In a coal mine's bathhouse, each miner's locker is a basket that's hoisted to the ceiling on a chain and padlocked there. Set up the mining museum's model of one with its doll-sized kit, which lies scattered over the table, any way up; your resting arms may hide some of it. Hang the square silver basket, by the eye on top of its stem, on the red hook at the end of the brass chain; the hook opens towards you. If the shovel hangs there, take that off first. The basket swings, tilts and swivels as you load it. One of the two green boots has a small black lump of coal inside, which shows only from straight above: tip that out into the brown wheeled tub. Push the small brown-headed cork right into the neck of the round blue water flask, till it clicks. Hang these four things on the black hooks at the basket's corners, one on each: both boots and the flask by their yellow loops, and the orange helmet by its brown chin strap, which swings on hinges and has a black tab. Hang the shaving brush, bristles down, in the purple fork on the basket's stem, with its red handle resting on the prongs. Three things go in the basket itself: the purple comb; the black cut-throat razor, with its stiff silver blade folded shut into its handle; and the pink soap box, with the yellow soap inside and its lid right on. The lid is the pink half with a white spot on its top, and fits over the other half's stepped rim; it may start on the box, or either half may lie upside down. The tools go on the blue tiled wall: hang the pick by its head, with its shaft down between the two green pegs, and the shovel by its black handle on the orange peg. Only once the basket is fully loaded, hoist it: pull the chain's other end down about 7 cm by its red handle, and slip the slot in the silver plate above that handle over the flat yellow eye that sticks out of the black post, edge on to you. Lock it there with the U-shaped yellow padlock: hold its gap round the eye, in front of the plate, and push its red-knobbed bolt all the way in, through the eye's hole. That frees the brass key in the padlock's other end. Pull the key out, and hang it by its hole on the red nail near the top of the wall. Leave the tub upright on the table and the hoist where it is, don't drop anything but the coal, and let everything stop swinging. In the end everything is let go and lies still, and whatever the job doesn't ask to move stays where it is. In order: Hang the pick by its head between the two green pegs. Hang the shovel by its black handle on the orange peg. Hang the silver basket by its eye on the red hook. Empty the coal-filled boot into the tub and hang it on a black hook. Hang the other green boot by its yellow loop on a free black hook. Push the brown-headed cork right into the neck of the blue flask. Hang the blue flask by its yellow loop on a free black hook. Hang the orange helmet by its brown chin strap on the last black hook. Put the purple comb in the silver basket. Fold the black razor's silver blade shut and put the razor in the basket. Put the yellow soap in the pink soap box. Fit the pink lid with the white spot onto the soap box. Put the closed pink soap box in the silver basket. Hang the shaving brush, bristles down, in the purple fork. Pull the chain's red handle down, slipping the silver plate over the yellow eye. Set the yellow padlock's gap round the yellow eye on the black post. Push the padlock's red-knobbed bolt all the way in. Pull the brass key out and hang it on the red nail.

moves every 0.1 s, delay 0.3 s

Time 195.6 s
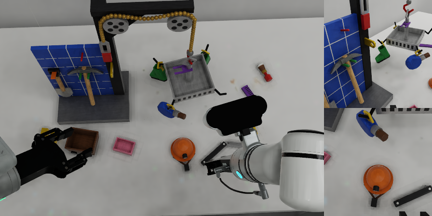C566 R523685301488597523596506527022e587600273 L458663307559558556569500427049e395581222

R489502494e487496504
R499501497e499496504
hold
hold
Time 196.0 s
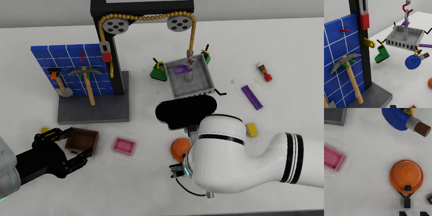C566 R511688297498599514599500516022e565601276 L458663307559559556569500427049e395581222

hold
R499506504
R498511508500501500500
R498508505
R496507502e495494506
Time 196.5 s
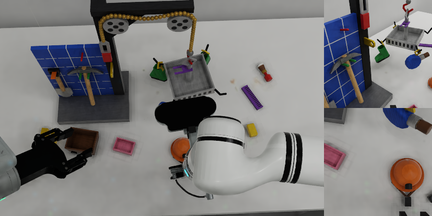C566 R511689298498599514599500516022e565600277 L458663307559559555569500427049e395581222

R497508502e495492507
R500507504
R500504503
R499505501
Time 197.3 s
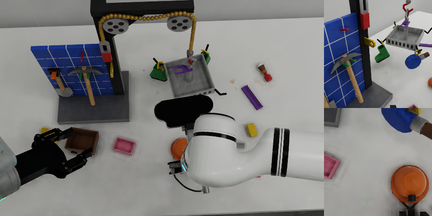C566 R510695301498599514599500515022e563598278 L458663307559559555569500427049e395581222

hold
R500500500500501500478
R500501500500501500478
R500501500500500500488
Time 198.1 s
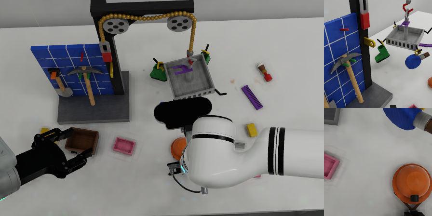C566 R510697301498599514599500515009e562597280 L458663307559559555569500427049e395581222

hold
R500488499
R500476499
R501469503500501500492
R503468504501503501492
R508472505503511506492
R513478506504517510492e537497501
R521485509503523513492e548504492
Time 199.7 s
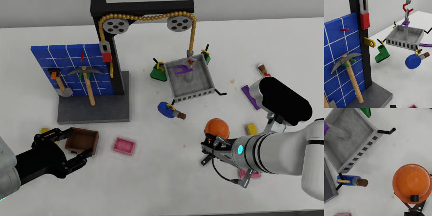C566 R520675306468591528578542454009e597599268 L458663307559559555569500427049e395581222

R511490512494523523492
R512490514492523523492
R512490513491522524492
R511490515491521524492
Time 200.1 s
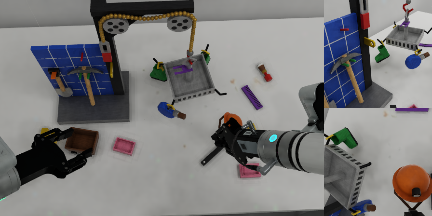C566 R524671311452580535542557429009e608601253 L458663307559559555569500427049e395581222

R512491516490520524492
R511490518489518525492
R511491519488518525492
R510491522486517526492
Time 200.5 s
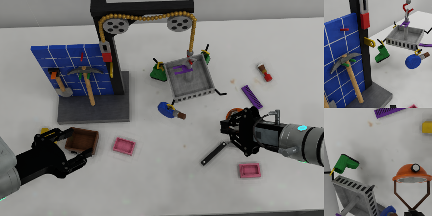C566 R527667316438567541500552415009e613600244 L458663307559559555569500427049e395581222

R507491523485516528492
R501492520484513528492
R500492520485511528492
R498493513492506517492
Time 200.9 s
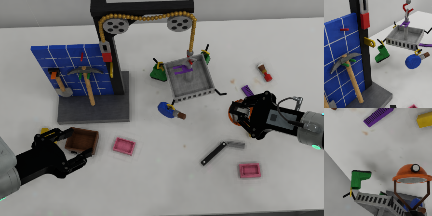C566 R532663326427549547461526412009e612601242 L458663307559559555569500427049e395581222

R495496503497502506492
R496498499
hold
hold
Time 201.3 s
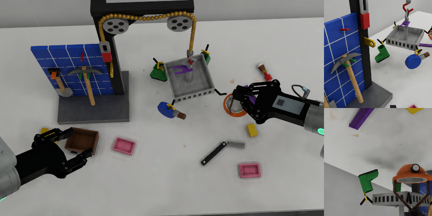C566 R532661331421538548449503414009e606606243 L458663307559559555569500427049e395581222

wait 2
R496500503501499501492
R492500506
R488499507501498502492
R488499507
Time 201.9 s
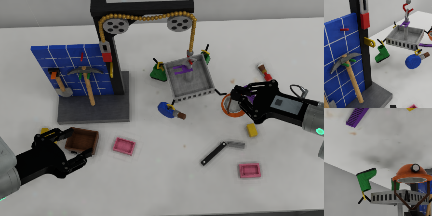C566 R532661331421538548449503414009e605606243 L458663307559559555569500427049e395581222

R490500507
R490500506
R495504504
R497506502
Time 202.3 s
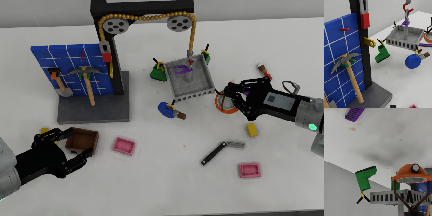C566 R528662333420537547451504413009e603608247 L458663307559559555569500427049e395581222

R499504501
R498502501
R499503501
R499505500
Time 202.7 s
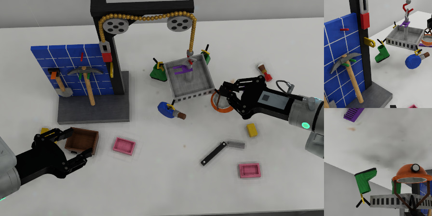C566 R526664334420537547451504413009e600608248 L458663307559559555569500427049e395581222

R498503500
R498501501
R498499501
R499498501
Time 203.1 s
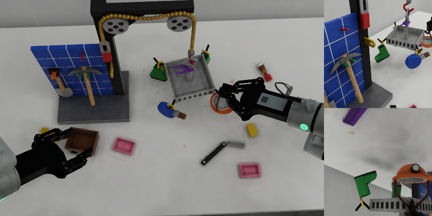C566 R527666334420537547451504413009e599609249 L458663307559559555569500427049e395581222

R499498501
R499498501
hold
hold
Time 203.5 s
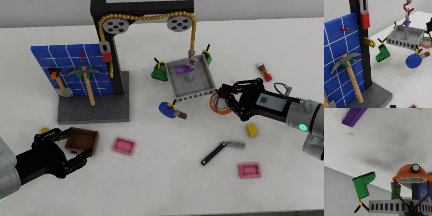C566 R526666335419536547451504413009e599609249 L458663307559559555569500427049e395581222

hold
hold
R500500500500500500514
R500500500500500500509
R500500500500500500506
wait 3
R506498496
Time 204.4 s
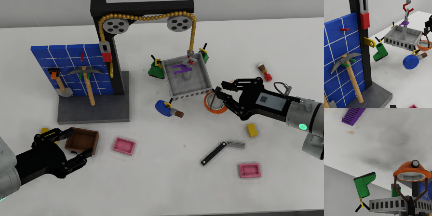C566 R526666335419536547451504413018e599609249 L458663307559559555569500427049e395581222

R510496493
R514497493
R510499496
R508500497
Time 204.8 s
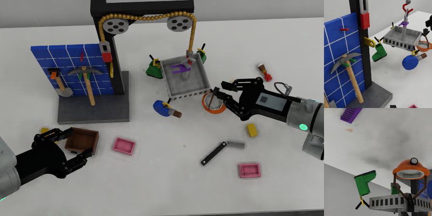C566 R526665334419536547451503413017e599609248 L458663307559559555569500427049e395581222

R507499496
R509499496
R509499496
R509499497
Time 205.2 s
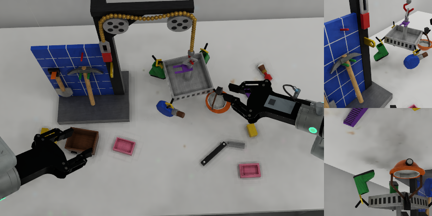C566 R529664332419536547451503413017e602608246 L458663307559559555569500427049e395581222

R508499497
R506500498
R504500499
R502501499
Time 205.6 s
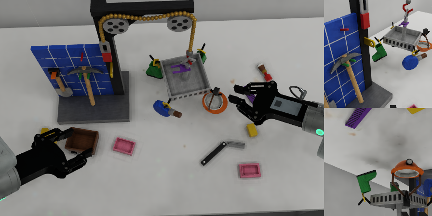C566 R532663331419536547451504413017e603608245 L458663307559559555569500427049e395581222

R502501499
R502502500
R503502500
R502502500
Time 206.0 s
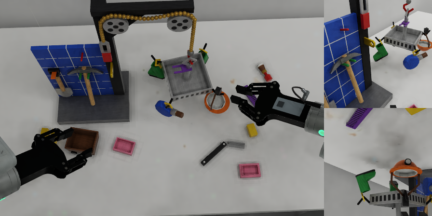C566 R532662330419536547451503413017e604607244 L458663307559559555569500427049e395581222

hold
hold
hold
R506504499510495488510
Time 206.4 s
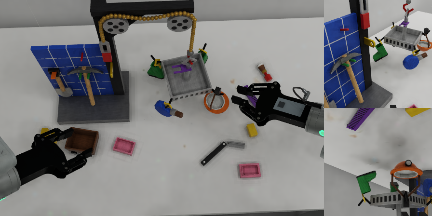C566 R533663330419536547451503413017e604607244 L458663307559559555569500427049e395581222

R512508499521491476510
R516511499524489472507
R515512498522487472500
R514512498521486472500
R513513499521485472500e503498495
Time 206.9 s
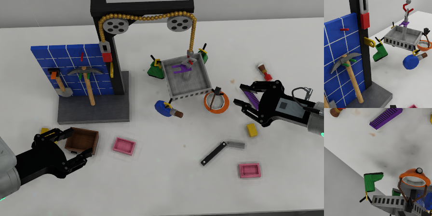C566 R536664331424543548463531413026e606606242 L458663307559559555569500427049e395581222

R513514499520483471500e502499497
R512513500520483472500
R511513500519481472500
R512515499517480472500
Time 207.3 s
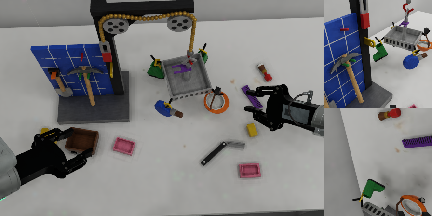C566 R541670330433556549501566425026e608605240 L458663307559559555569500427049e395581222

R512513502517479471500
R512513501516478471500
R511512501515476472500
R512512502514476472500
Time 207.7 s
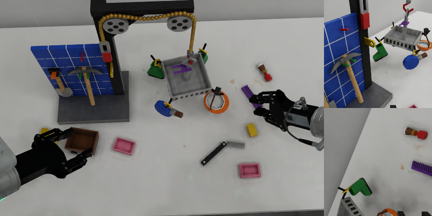C566 R546675330444567549547574452026e610603242 L458663307559559555569500427049e395581222

R511513502512475472500
R511513501511474473500
R512514501510474473500
R513516501508474473500
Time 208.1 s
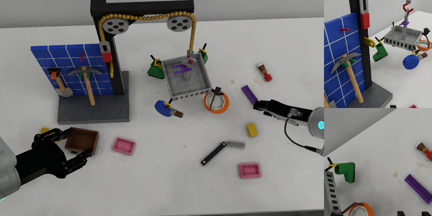C566 R551681331456576548584554490026e612600247 L458663307559559555569500427049e395581222

R511518503507473474500
R512519505506473474500
R508511503503485485500
R501502501501495496500
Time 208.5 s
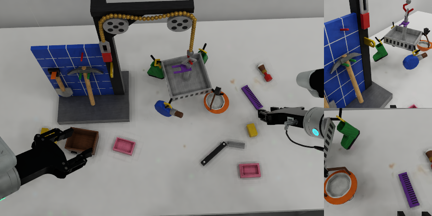C566 R555687331469584545593518531026e611598253 L458663307559559555569500427049e395581222

R498500500
R499501500
hold
hold
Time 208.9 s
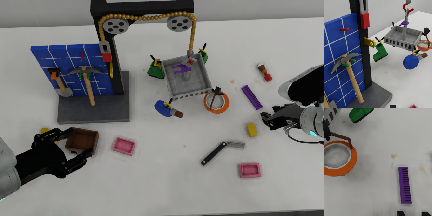C566 R558691332476586544588500548026e610596259 L458663307559559555569500427049e395581222

hold
R495501507
R491501512
R491500510
R493503508499500501500
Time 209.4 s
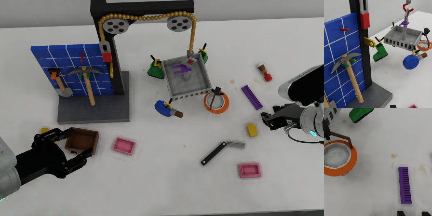C566 R558691333476587544588499548026e609596259 L458663307559559555569500427049e395581222

R495506508
R494505507
R495503503
R497503502
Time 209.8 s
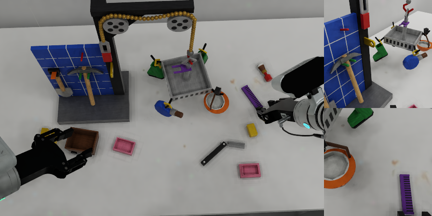C566 R556692336476587544588500548027e607597263 L458663307559559555569500427049e395581222

R497505503
R497506503
R496506503
R497504501
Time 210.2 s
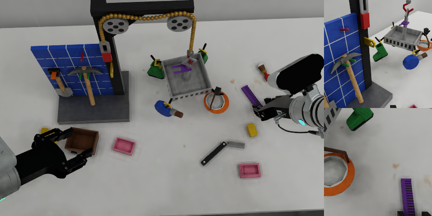C566 R554694338476587543588500548027e604597265 L458663307559559555569500427049e395581222

R498502500
hold
R499501500500500500481
R498501500500500500481
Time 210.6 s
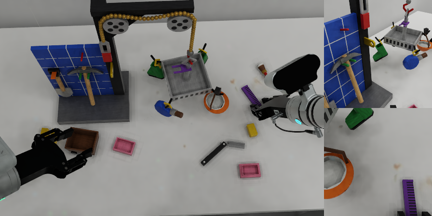C566 R554695339476587543588500548027e603598266 L458663307559559555569500427049e395581222

R499501500500500500488
R500501500500500500493
R500501500500500500493
R500501500500500500493
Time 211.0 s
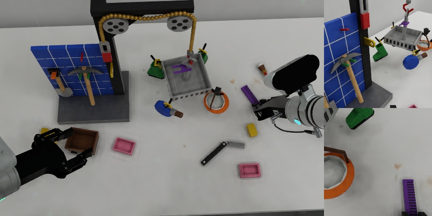C566 R553696339476587543588500548016e602598266 L458663307559559555569500427049e395581222

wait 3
R500489499
R500477499
R504465496
R508461490
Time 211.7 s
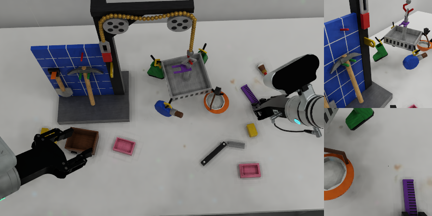C566 R553695339475587543588501548016e603597265 L458663307559559555569500427049e395581222

R509459482
R509458479501502499490
R501463480
R493467483502502499490
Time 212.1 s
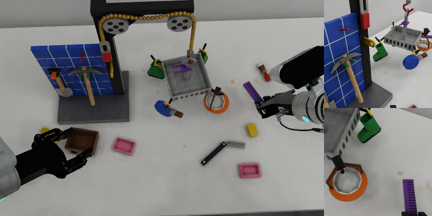C566 R552682335475587543587502549016e609593264 L458663307559559555569500427049e395581222

R481473489502503500490
R475480493502503500490
R473484496
R471485496501501501490e483506516
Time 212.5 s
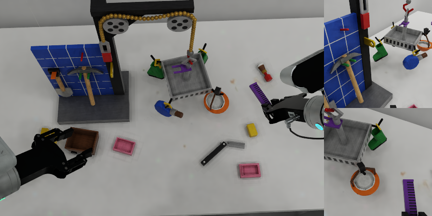C566 R550668326476586544589501545016e614590260 L458663307559559555569500427049e395581222

R469486496501502500490
R465486496502501500490
R463491499502502501490
R462496502
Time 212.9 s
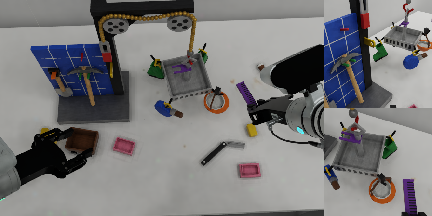C566 R540662324478586546591501542016e608593265 L458663307559559555569500427049e395581222

R463499502501502501490
R467503504
R471507505501501501490
R477507506
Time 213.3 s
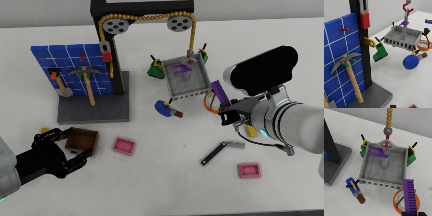C566 R527659323479585548592501539016e596598271 L458663307559559555569500427049e395581222

R480505504
R487503503501501501490
R489502503
R490502504
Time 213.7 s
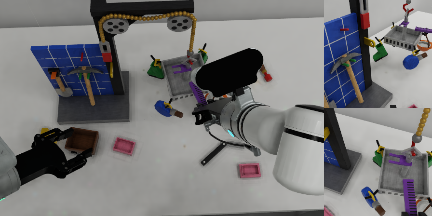C566 R517662324480585549593501537016e586601273 L458663307559559555569500427049e395581222

R490502503
R492501503
R493501503e495495507
R492501503e495494508
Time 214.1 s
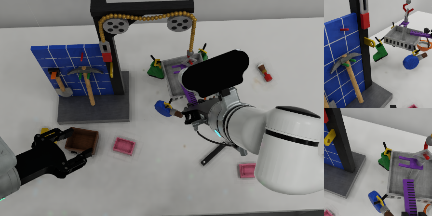C566 R512664325480584550593501536016e582601274 L458663307559559555569500427049e395581222

R494501503501501500490
R496501503
R497500501
R499499501
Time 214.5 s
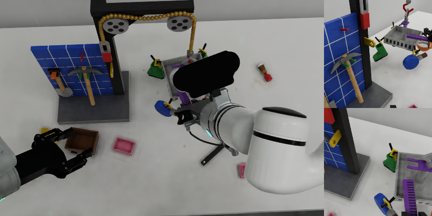C566 R510665326480584550593501536016e579600275 L458663307559559555569500427049e395581222

R500498502
R500498502
R500499502
R500499501
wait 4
R498500511500499499490
R496499521
R495498526501499499490
R496499522
